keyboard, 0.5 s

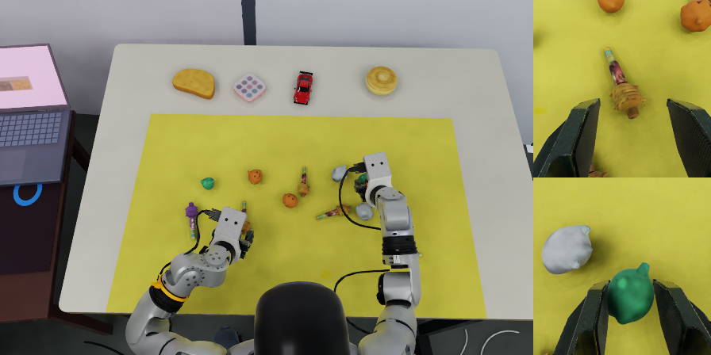R 236 944 438, -14 72 68, 98 -1 21, 31. L -57 909 306, 26 67 70, 94 0 -35, 45. Camera 972, 0 90 43, 100 0 0

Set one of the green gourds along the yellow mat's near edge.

R> a11 r30 s61 i2 q12 j1 x31
